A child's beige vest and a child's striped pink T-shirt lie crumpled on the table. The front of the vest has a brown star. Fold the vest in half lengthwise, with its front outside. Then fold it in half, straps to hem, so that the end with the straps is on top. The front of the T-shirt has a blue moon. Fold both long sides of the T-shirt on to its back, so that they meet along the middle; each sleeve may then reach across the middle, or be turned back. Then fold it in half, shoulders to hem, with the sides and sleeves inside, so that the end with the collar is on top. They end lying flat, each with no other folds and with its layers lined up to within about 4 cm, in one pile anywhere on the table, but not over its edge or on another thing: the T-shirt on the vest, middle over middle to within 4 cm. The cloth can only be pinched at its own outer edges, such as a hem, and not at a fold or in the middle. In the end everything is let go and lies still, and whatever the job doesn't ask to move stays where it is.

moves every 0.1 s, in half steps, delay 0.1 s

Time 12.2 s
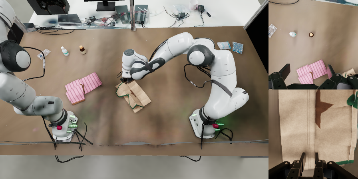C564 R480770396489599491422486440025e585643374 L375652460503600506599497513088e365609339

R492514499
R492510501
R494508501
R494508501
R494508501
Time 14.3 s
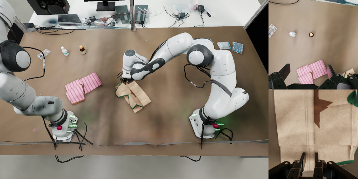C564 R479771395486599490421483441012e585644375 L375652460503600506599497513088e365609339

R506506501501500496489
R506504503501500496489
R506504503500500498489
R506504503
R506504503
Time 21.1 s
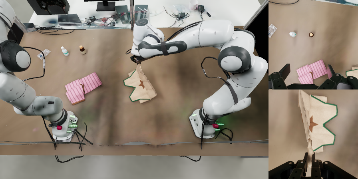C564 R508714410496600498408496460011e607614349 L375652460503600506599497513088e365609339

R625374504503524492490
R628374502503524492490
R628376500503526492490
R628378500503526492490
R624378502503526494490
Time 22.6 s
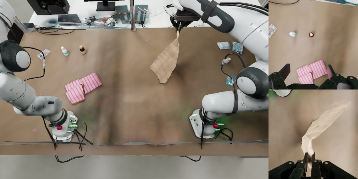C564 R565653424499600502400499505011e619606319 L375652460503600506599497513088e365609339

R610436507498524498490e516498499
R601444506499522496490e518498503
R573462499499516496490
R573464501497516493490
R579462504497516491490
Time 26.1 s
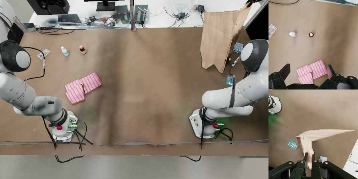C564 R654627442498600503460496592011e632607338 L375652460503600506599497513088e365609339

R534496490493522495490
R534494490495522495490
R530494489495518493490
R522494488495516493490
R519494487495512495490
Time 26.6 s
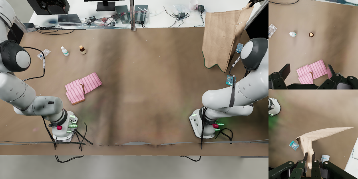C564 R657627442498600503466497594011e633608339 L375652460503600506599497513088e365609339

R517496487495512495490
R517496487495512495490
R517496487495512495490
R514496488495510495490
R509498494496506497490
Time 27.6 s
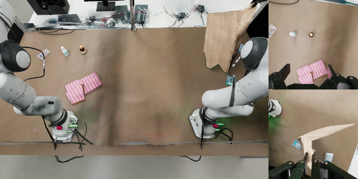C564 R660626441500600500472500596011e633608340 L375652460503600506599497513088e365609339

hold
hold
hold
hold
hold
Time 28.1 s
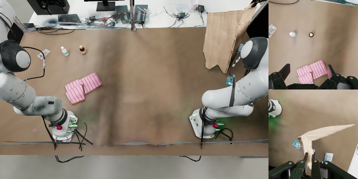C564 R659626441500600500472500596011e633608340 L375652460503600506599497513088e365609339

hold
hold
hold
hold
hold
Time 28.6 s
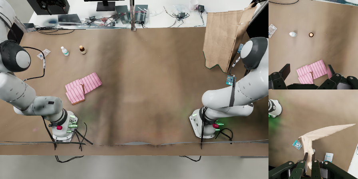C564 R659626441500600500472500596011e633608340 L375652460503600506599497513088e365609339

hold
hold
hold
hold
hold
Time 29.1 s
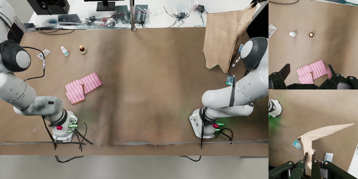C564 R659626441500600500472500596011e633608340 L375652460503600506599497513088e365609339

hold
hold
hold
hold
hold
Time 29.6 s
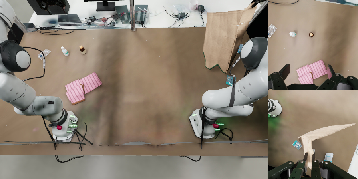C564 R659626441500600500472500596011e633608340 L375652460503600506599497513088e365609339

hold
hold
hold
hold
hold
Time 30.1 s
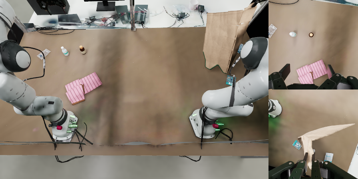C564 R659626441500600500472500596011e633608340 L375652460503600506599497513088e365609339

hold
hold
hold
hold
hold
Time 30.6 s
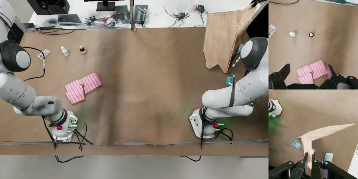C564 R659626441500600500472500596011e633608340 L375652460503600506599497513088e365609339

hold
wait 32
R473508491500504500490
R446518482500508500490
R431522478500510498490
R413528472502516498490
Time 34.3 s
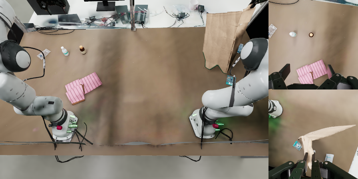C564 R655628439500600499472501596011e632607337 L375652460503600506599497513088e365609339

R408530467502518498490
R417530467502518500490
R417532465502516500490
R415532467502516500490
R418530471504514503490
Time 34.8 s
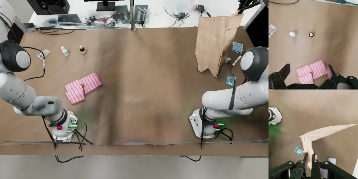C564 R642632434502600499477501597011e627606327 L375652460503600506599497513088e365609339

R412532472504512503490
R410532470503510505490
R412532470503510505490
R410532470503508505490
R408534469503508505490
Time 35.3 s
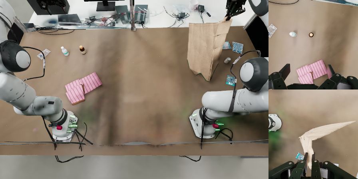C564 R626639428502600499480502598011e624606317 L375652460503600506599497513088e365609339

R410534470503506505490
R410536470503506505490
R412538470503504505490
R410542470505504505490
R433528478505504505490
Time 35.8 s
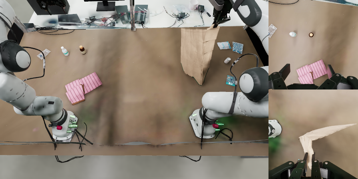C564 R610647423502600499478502597011e621607310 L375652460503600506599497513088e365609339

R435530476503504505490
R431534476503502505490
R421540474503500505490
R434532480503502505490
R433536476503500505490
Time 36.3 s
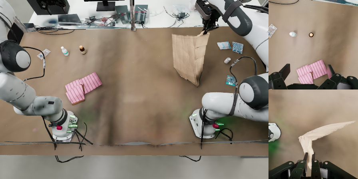C564 R599656418503600499474502597011e620607305 L375652460503600506599497513088e365609339

R433540476503498507490
R426546473503496507490
R441532479503498505490
R441536477503496505490e512504478
R439542477505494507490e512504478
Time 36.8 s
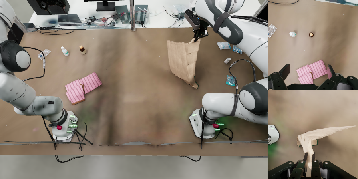C564 R589665414504600499468502595011e620608301 L375652460503600506599497513088e365609339

R432552474503490507490
R445540478503494507490
R445542476503492507490
R441544477503490507490
R434552474503486507490
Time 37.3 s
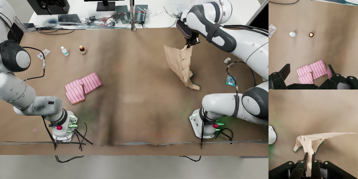C564 R581675411503600499460502592011e621609299 L375652460503600506599497513088e365609339

R447536478503490507490
R447540476503486507490
R445542478503484507490
R437552475503480507490
R447536478501484506490
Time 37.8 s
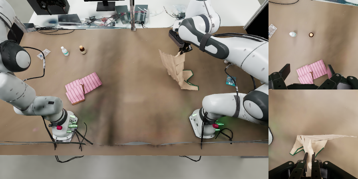C564 R573686407503600500452502588011e621609298 L375652460503600506599497513088e365609339

R445540478501484506490
R443546480501482508490
R434556480501478508490
R444542484499482508490
R440548483497482508490
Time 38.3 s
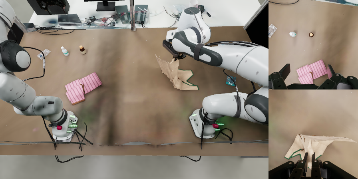C564 R565698402504600502441500581011e621609298 L375652460503600506599497513088e365609339

R436552484497480508490
R426564483495476507490
R435554486495480507490
R431558486493480507490
R429560485495478507490
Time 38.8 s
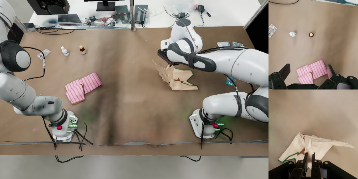C564 R559708398504600503432500573011e621609300 L375652460503600506599497513088e365609339

R424570482495474507490
R433554486495480507490
R434558484493478507490
R434560484493476507490
R428570483493472507490
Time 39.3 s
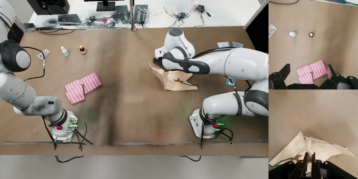C564 R552719395503600503422500563011e619607306 L375652460503600506599497513088e365609339

R437554487495480505490
R438560485495476503490
R435564486495472503490
R432572484498468502490
R441556488495476503490
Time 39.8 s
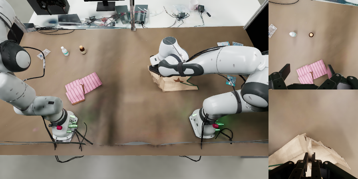C564 R544732390501600503412500548011e616607315 L375652460503600506599497513088e365609339

R440562485495474503490
R437566487495470503490
R435568486496468501490
R431578480495464503490
R425584476493464503490
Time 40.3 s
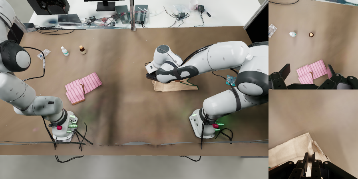C564 R539743387502600503405500533011e613607326 L375652460503600506599497513088e365609339

R425580478493466503490
R421580478493468505490
R414580479493468505490
R414580479493472503490
R412580478493476503490
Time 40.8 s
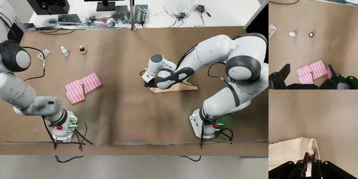C564 R530758382501600503400501504011e607612343 L375652460503600506599497513088e365609339

R412580478493480503490
R422570484495486503490
R431558490496490501490
R445540498
R459524505
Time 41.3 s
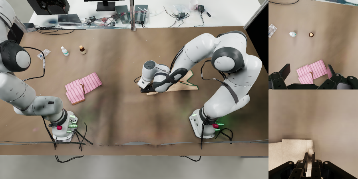C564 R521768377501600501401501490011e600618354 L375652460503600506599497513088e365609339

R468514509500506502521
R474508510500506502521
R476508508502506502521
R476508508502506502509e484512507
R477508504
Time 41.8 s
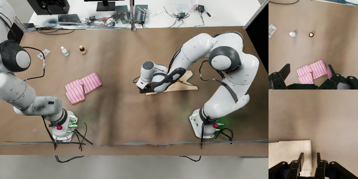C564 R520769378500600501401500490032e598620356 L375652460503600506599497513088e365609339

R484508501
R488506500
R496504501
hold
hold
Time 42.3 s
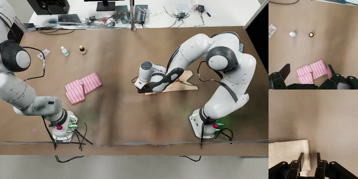C564 R517770378499600501400499492032e596621357 L375652460503600506599497513088e365609339

hold
R502458502
R501418504
R494398533500500498512
R497388562501498496512
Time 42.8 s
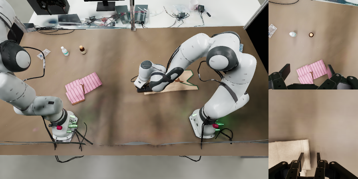C564 R515767379498600500400498493033e597621357 L375652460503600506599497513088e365609339

R499408583501496496511
R497436587499496496500
R496462570495496495500
R492486568492496497500
R484504564491496496500
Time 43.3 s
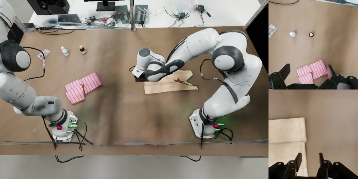C564 R512753397499600505400499494044e601619357 L375652460503600506599497513088e365609339

R481516562490496498500
R484518544490494498500
R485522536492494497500
R489522528494492497500
R491518527495492495500
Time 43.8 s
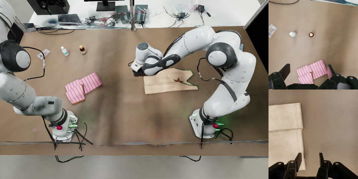C564 R509756406498600502400498495044e599623363 L375652460503600506599497513088e365609339

R493514525497492495500
R494510521497492495500
R495508517497492495500
R496506513497492495500
R498506514497492495500
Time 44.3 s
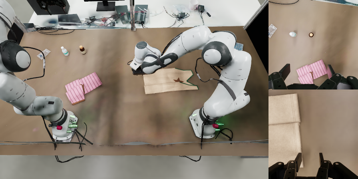C564 R508759411498600502400498496044e597627367 L375652460503600506599497513088e365609339

R498506514496492497500
R498504510496492497500
R501502506497492495500
R502498502497492495500
R502496500497492495500
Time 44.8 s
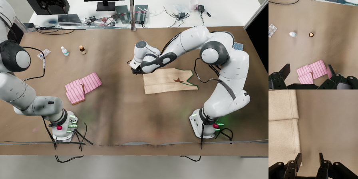C564 R507761413498600502400498496044e597629368 L375652460503600506599497513088e365609339

R502496498497492495500
R504496499497492495500
R502496498496494497500
hold
R499498496
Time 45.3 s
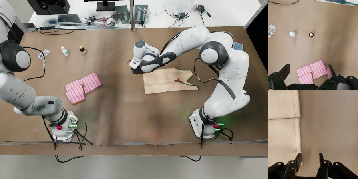C564 R508760414500600501400500492044e596629369 L375652460503600506599497513088e365609339

R499500494
R499500494
R497500493
R497498493
R497498495
R499498496
